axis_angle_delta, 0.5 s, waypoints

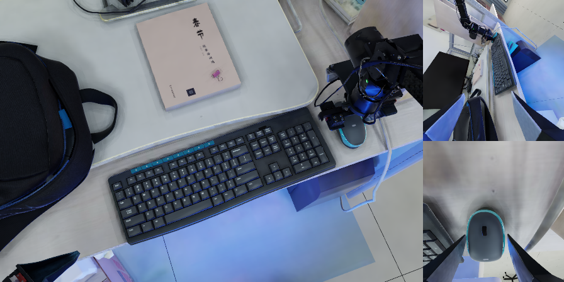R 421 -347 23, -4 1 -100, -9 -100 0, 71. L 311 224 147, 40 -87 -29, -54 3 -84, 85. Camera 234 35 795, 31 -12 -94, -36 -93 0

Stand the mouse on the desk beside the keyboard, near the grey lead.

right position: -1.9 0.7 7.6; rotation: -0.03 -0.98 0.21 11.3; gripper: 7.7
left position: 0.0 0.0 0.0; rotation: 0.51 0.33 0.80 0.1; gripper: 8.5
